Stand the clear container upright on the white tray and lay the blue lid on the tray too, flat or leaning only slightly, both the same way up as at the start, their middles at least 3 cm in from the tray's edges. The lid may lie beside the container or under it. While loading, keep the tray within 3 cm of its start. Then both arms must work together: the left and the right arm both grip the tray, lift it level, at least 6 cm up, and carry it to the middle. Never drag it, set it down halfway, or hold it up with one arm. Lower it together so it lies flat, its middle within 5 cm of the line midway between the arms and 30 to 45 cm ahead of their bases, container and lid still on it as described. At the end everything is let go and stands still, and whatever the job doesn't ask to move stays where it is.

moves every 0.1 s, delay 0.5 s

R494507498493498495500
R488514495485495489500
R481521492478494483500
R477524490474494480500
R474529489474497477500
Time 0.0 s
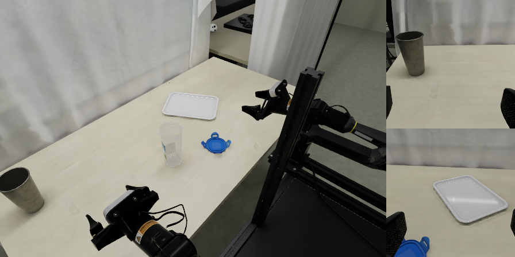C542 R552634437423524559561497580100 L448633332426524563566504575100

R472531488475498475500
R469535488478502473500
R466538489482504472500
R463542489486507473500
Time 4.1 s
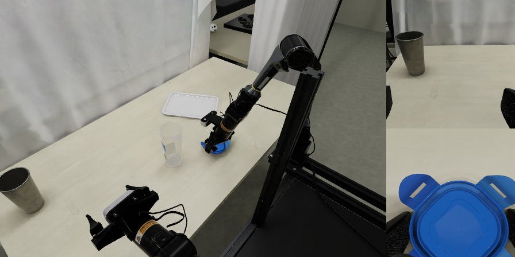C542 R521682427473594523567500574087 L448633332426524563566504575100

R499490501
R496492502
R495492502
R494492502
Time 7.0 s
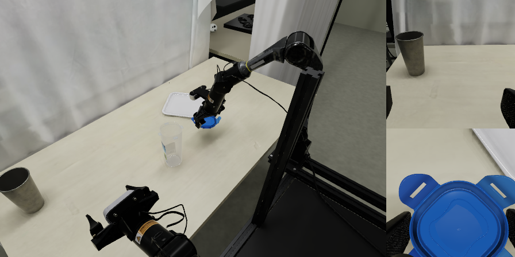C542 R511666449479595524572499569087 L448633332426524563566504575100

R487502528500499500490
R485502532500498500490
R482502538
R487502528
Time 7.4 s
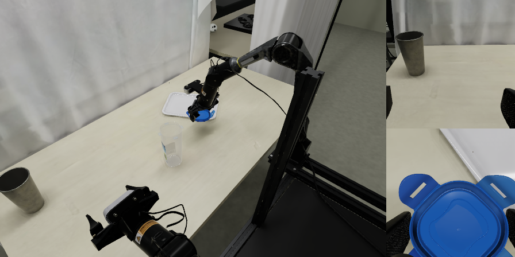C542 R505666459479595524572498569087 L448633332426524563566504575100

R487502528500498500490
R485502531500497500490
R481501538500497501490
R487501528
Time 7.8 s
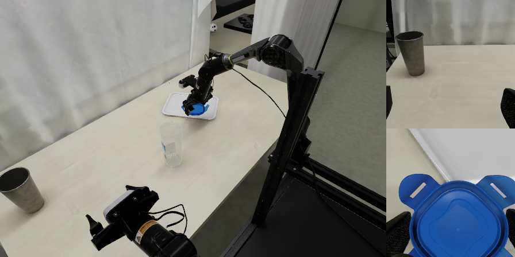C542 R500665470478595523571499571087 L448633332426524563566504575100

R487504528500497501490
R485508531500496501490
R483509536501496502490
R489517527501497501490
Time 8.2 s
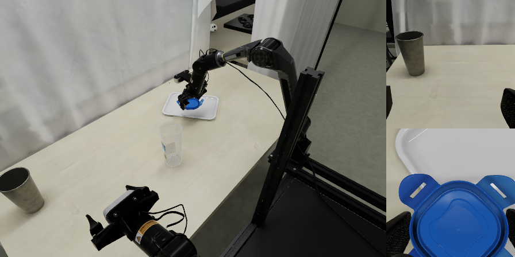C542 R494665480477595523569499573087 L448633332426524563566504575100

R494522516
R497524508
R497517506
R496513506
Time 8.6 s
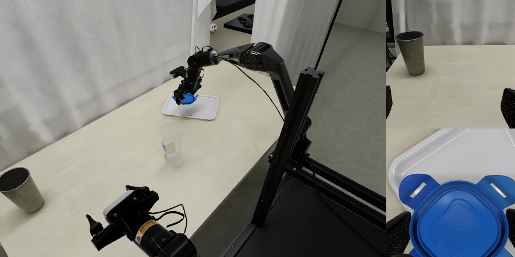C542 R489667490475594522566500575087 L448633332426524563566504575100

R497511506502500503490
R498512505
R499513504
R499512504
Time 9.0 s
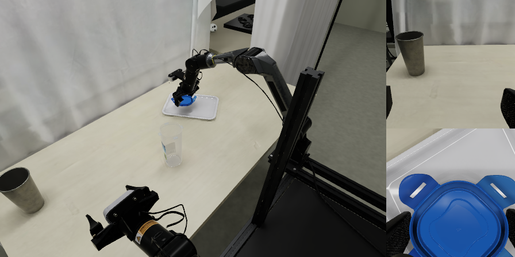C542 R488674493476595520565500576087 L448633332426524563566504575100

R500511504
R500511504
R500511504
R500508504
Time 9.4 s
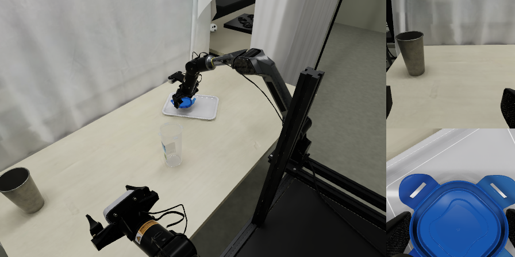C542 R487676493475594521564500577087 L448633332426524563566504575100

R500506503
R500504503501501501514
R500504503501501501512
R500504504501501501509
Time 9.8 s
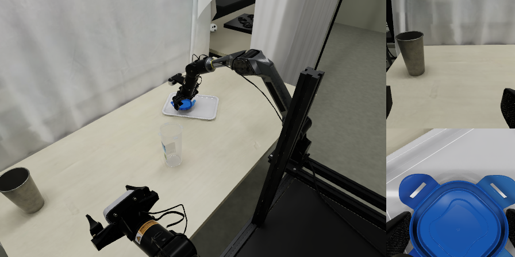C542 R487679493474594521564500577087 L448633332426524563566504575100

R500504503
R500503502
R501503502
R501502501
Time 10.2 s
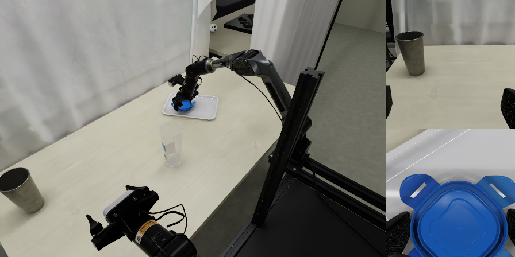C542 R487680493474594521564500577098 L448633332426524563566504575100

hold
hold
hold
hold
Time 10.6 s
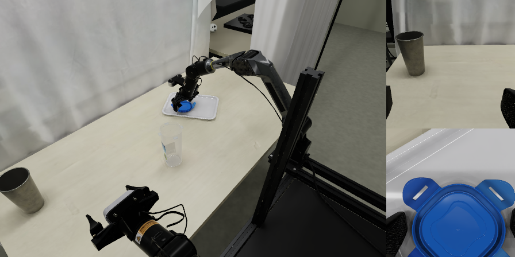C542 R487680494474594522564500577098 L448633332426524563566504575100

R501490500
R502479499
R504467494500500501500
R505457490
R509460471500499507500
R514468452499499511500
R515476437501498516500
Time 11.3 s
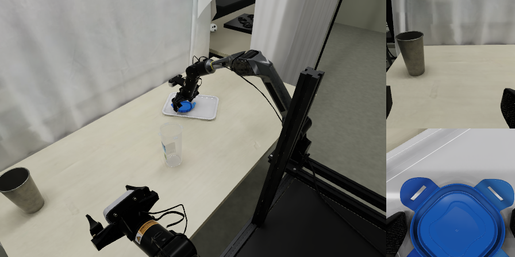C542 R487680494474594522565500576098 L448633332426524563566504575100

R512478431504497520500
R511476429508497522500
R511474429510497523500
R512474429512495524500
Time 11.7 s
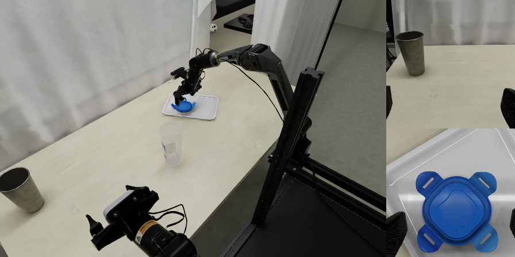C542 R491669489471593523565502576098 L448633332426524563566504575100

R513474429513494524500
R513474429513491524500
R513474429514489523500
R509473428516486522500
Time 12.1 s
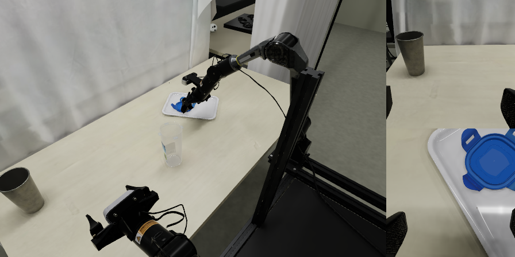C542 R498662463450583526561512578098 L448633332426524563566504575100

R506473428517483522500
R499474432517483521500
R492476433517483520500
R487480448515488517500
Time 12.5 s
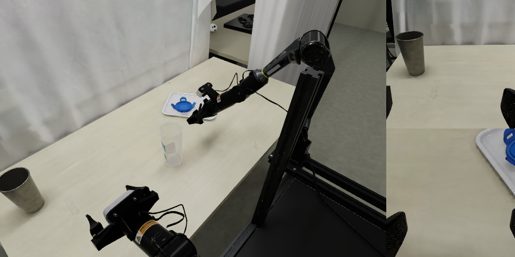C542 R503656437429564530549516586098 L448633332426524563566504575100

R486486461512493513500
R491492480507497507500
R494494491504499504500
R497497497
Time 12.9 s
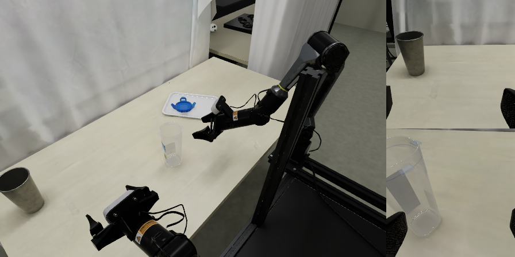C542 R503648413411540522527508596098 L448633332426524563566504575100

R498498498
R498498499
R498498499
R498498499
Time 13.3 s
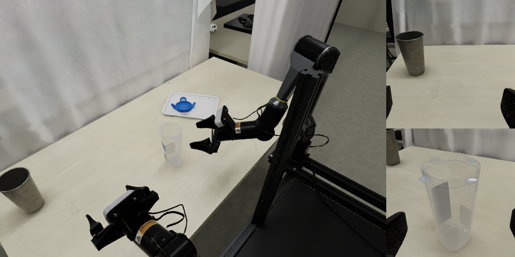C542 R500646403406529519520501598098 L448633332426524563566504575100

R499499499
hold
hold
hold
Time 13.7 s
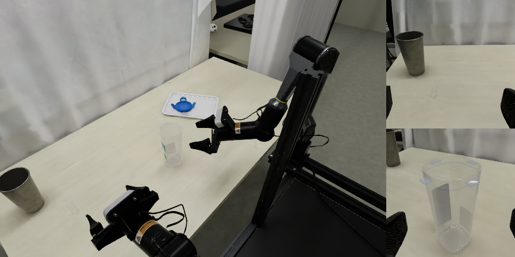C542 R500646403406528519520501598098 L448633332426524563566504575100

hold
R489502501
R479504501
R469507502
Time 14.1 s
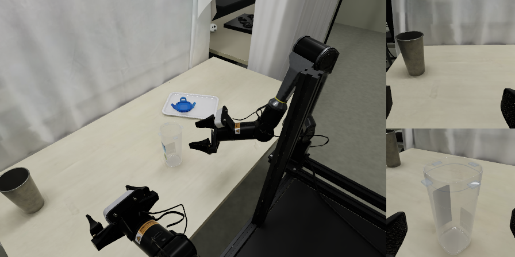C542 R500645403406528519520500598098 L448633332426524563566504575100

R466508502
R475507501
R479508502
R481508502
R482508503
R485507502
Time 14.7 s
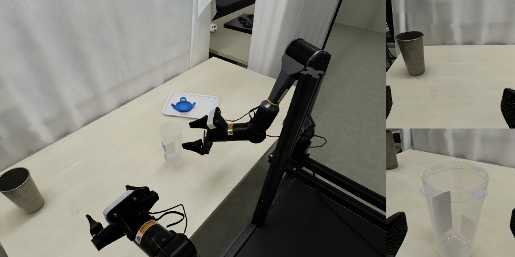C542 R492646404406527521521499598098 L448633332426524563566504575100

R488506501
R490506500
R491505500
R492505501
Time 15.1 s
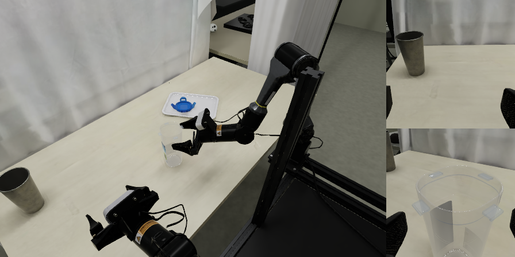C542 R485648405406526521521499598098 L448633332426524563566504575100

R492505501
R492505501
R495504501
R498504500
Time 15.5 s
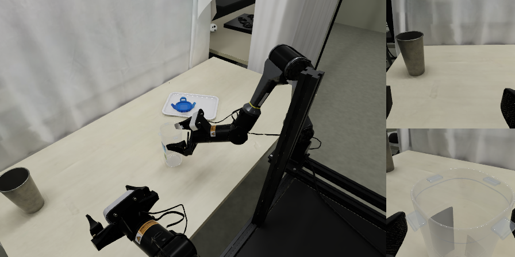C542 R480650406406527520521499598098 L448633332426524563566504575100

R499503500
R499503499
R500502499
R500503499
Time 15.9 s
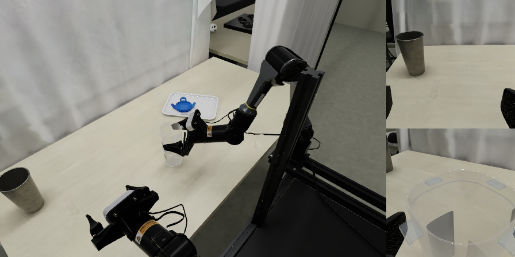C542 R478650406406527520521499598098 L448633332426524563566504575100

R500502500
hold
hold
hold
hold
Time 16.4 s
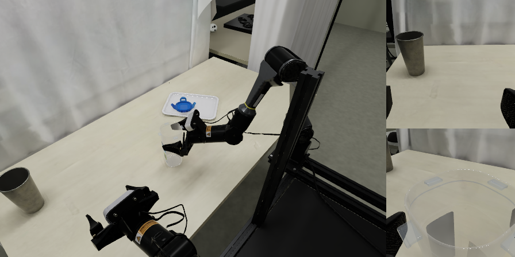C542 R477651406406527520520499598098 L448633332426524563566504575100

hold
R500499500500500501460
R500499500500500501460
R500499500500500501463
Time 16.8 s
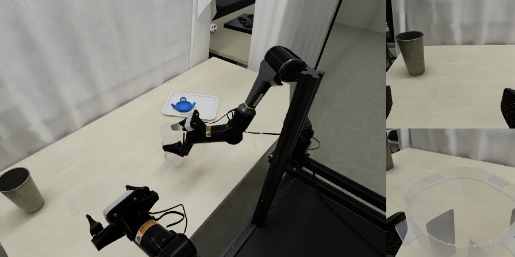C542 R478651406406528519520500598098 L448633332426524563566504575100

R500500500500500501469
R500499500500500501469
R500499500500500501469
R500487500501501500490
R500475500
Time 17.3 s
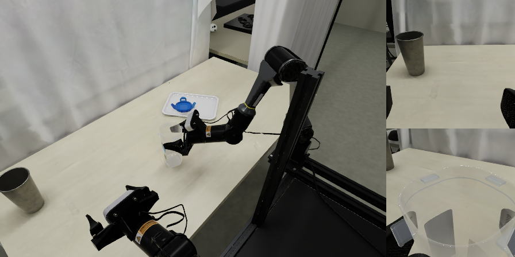C542 R477651406406528519520500598078 L448633332426524563566504575100

R504459508
R506448516
R510461527500502500490
R514479535500504500490
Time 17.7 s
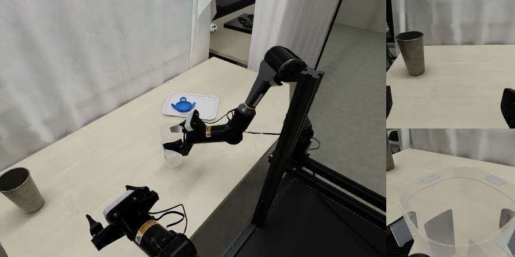C542 R477651406406528519520501598078 L448633332426524563566504575100

R516492539500504499490
R513498526
R512499525499502499490
R514498529499503499490
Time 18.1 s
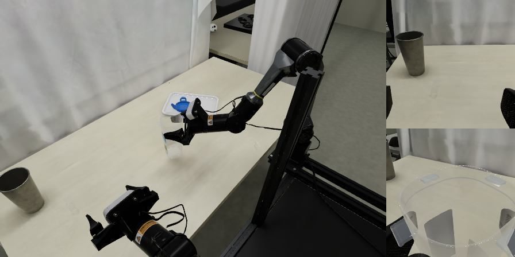C542 R479637410406527520521500598078 L448633332426524563566504575100

R517498536499505499490
R512498526499503500490
R512498526500503500490
R514498530500504500490
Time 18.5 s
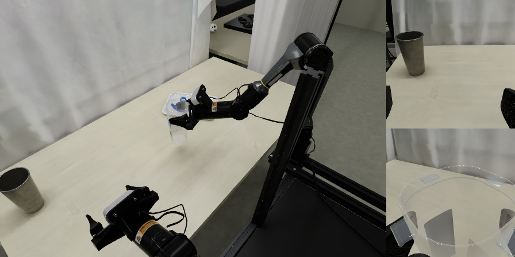C542 R484636422407528525525500597078 L448633332426524563566504575100

R517497537500506500490
R513498526500504500490
R513498526500504500490
R514498531500505500490
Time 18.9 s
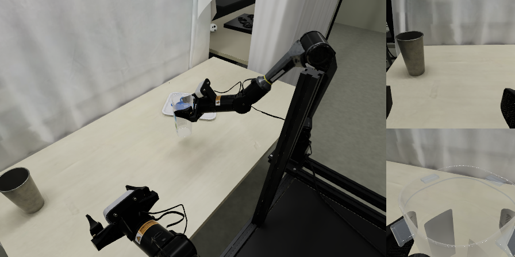C542 R488636432409529529530500595078 L448633332426524563566504575100

R517498538500506500490
R512498526500504500490
R512498526500504500490
R513497531500505500490
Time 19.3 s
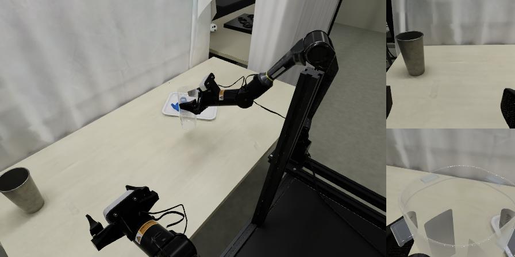C542 R493636443411529534536500593078 L448633332426524563566504575100

R516497538500506501490
R510497528500504501490
R510497528500503501490
R511496533501504502490
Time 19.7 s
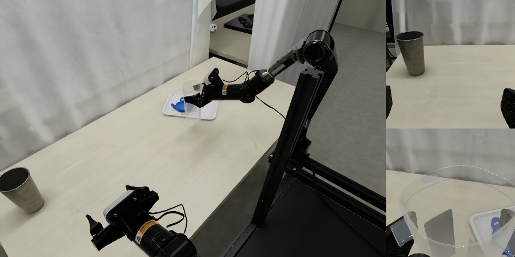C542 R497636453413529540541500591078 L448633332426524563566504575100

R513495540501505502490
R509494528501503502490
R509497528501503502490
R510501532501503502490
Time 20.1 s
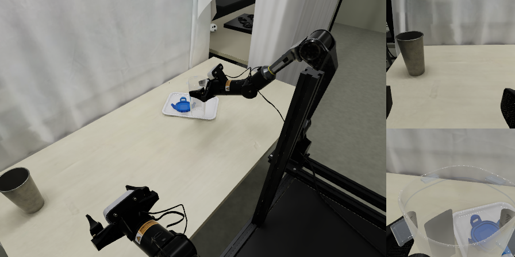C542 R502637464416530544547500588078 L448633332426524563566504575100

R512503536501503502490
R508510526
R503514514
R500515507
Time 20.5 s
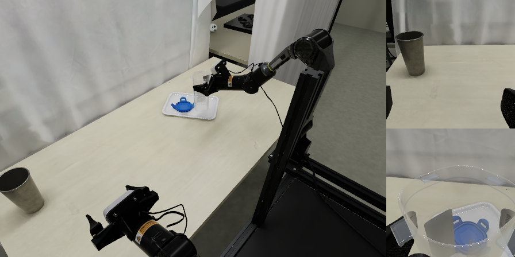C542 R507637474418530549551500586078 L448633332426524563566504575100

R500510504
R500508503
R501508503
R501508504
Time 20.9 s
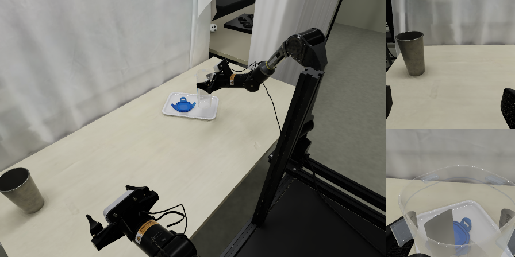C542 R510641483419529550553502585078 L448633332426524563566504575100

R502507503
R502505503
R502505503
R502506504
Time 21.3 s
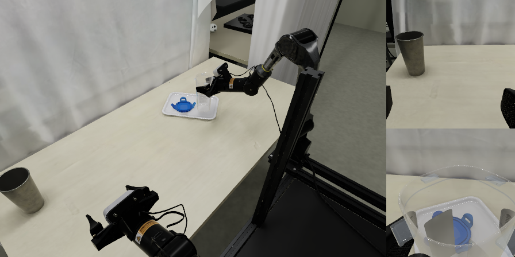C542 R510646483418529549552501586078 L448633332426524563566504575100

R502505504
R502502503
R502499503
R502498503501502500521
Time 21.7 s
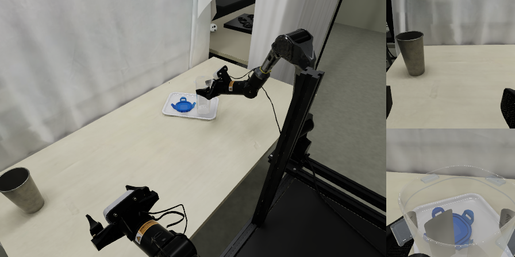C542 R509649483418529549551501586078 L448633332426524563566504575100

R502498503501502500521
R502498503501502500517
R501499502
hold
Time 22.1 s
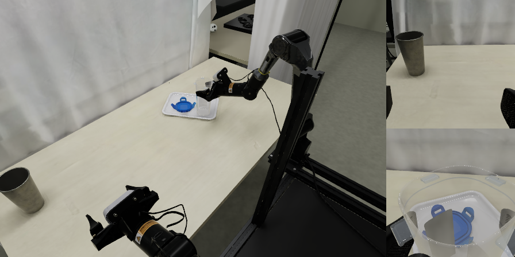C542 R510650483418529549551501586078 L448633332426524563566504575100

hold
hold
hold
hold
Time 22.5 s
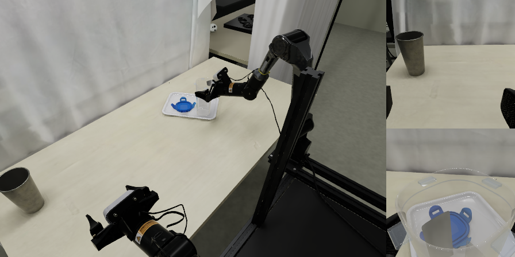C542 R510650484418528550553501585098 L448633332426524563566504575100

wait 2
R510497494 L501503510494504494500
R519494488 L503505520489509488500
R529491481 L505506535484514484493
R533489478 L506505545483517483493
R541490481498503498500 L507507557483519484491
R546492486497507496500 L508509565484519485494
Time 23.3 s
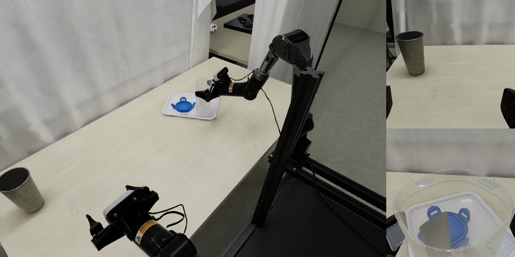C542 R510650484419528551553501585098 L448634332427525563566505575100

R550501503492517492500 L509510572487518487491
R552511517487524488500 L509511576489516489493
R552516526482529488500 L509512578493514492490
R553517530479532490500 L509513578495512494493
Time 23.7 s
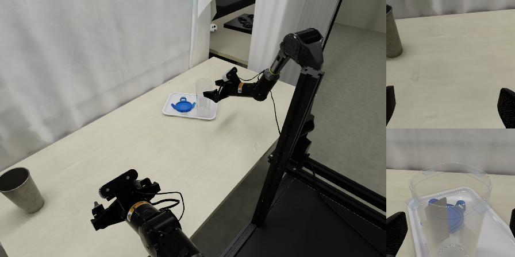C542 R520646479420528553555500584098 L450637343444551566578505562092

R546514531477532493500 L509513578498510496491
R540514530476531495500 L509513578500509497493
R528515528473529497490 L509512579503507498490
R519516525470527498490 L509513579504506498493
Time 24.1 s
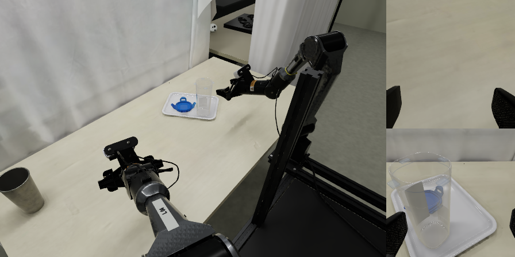C542 R538646480437542565572500570098 L453642369469571563590502543079

R506520521467525500482 L509513579506505498491
R496521517465523502487 L509513579507505499493
R482522514464519503479 L509512578509504499490
R474522511463517504484 L510512578510504499493
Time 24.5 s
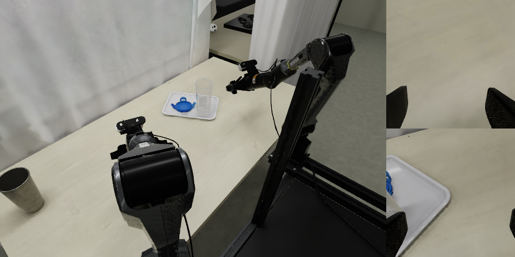C542 R551649490464562570591507541094 L456649394479575563595500532066

R463522508463514505474 L510512578512503499491
R457522506463512506481 L510512578513502499493
R459519503467509506480 L510511578515502499490
R464517500471506505488 L510511578516501500493
